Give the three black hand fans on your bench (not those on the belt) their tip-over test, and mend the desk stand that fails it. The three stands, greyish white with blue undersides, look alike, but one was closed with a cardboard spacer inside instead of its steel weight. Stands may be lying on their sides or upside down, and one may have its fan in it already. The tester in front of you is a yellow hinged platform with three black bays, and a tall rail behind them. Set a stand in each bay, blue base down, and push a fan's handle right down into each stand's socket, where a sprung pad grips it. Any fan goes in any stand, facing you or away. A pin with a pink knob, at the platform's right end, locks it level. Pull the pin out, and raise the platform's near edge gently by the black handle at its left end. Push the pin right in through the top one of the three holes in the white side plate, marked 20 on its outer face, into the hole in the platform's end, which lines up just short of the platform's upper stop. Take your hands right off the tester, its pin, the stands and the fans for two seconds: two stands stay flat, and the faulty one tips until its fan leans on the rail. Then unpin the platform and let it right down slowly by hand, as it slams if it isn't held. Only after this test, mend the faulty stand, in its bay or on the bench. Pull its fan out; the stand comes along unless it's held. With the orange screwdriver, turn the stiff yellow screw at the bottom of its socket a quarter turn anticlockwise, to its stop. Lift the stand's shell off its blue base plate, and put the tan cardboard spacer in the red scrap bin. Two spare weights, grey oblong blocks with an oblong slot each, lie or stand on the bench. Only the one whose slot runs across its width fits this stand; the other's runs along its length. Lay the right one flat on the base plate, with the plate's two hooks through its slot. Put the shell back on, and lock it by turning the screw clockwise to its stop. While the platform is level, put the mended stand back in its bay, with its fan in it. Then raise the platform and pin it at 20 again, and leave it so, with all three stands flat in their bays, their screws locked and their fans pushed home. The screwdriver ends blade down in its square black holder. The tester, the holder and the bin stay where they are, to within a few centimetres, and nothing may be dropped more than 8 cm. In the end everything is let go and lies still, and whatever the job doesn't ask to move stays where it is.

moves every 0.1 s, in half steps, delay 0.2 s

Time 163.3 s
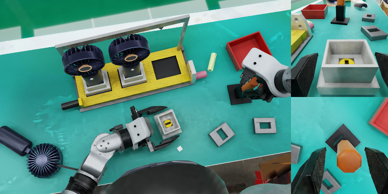C575 R565663301474594522560498580049e588606252 L520674281592518535536500407074e460650225

R510494510
R510492512
R510492510505502497500
R510492510
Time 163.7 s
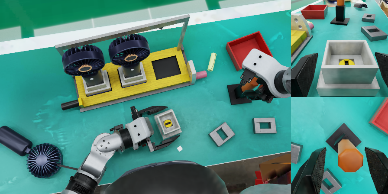C575 R565663301474594522560498580049e588606251 L520674281592517535536500407074e460650225

R510492510
R510492510
R512492511
R510492510505502497460 L500500500502500500460
R510492510505502497460 L500500500502500500460
R512494511505502497466 L500500500500500500460
R512494511505502497479 L500500500500500500460
R512492511505502497479 L500500500500500500460
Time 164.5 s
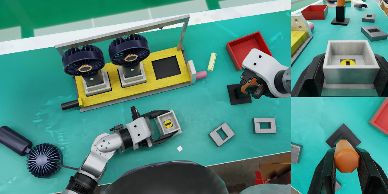C575 R565663301474594522560498580022e588606251 L520673281592517535536500407049e460650225

R510494510503502497479 L500500500500500500460
R510478510 L500500502500480500490
R512464511505502495490 L497500505500460500490
R514454509505502495490 L496500507500446502490
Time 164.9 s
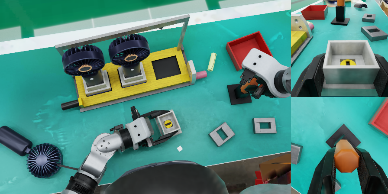C575 R564663301474594522560498580022e588606251 L520673281591517537537500407049e460650224

R508448510 L494500509500444502490
R508448508 L494500507502464502490
R506446510 L498502502502484502490
R506456511
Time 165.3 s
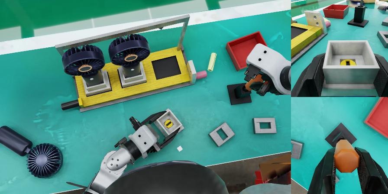C575 R566657301475594522560497580022e588602251 L519673282577517562563500422049e464650215

R506468511 L501502496
R508466510 L501502494
R510458510 L501502494
R470456497505482505490 L501502494
